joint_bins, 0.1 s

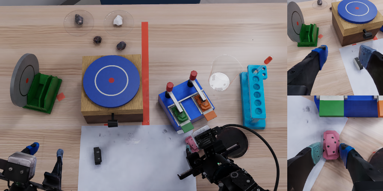R joints -3 40 -49 83 33 -10 -7, 236 -122 16, 62 32 -72, 46 -89 0, 26. L joints 57 -16 -22 118 -18 -25 -4, 192 205 188, 89 -26 -37, -28 -96 0, 45. Camera 29 10 901, 36 0 -93, -1 -100 0

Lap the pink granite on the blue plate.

123 138 130 145 132 126 123 120 117 111 135 113 135 115 126 208
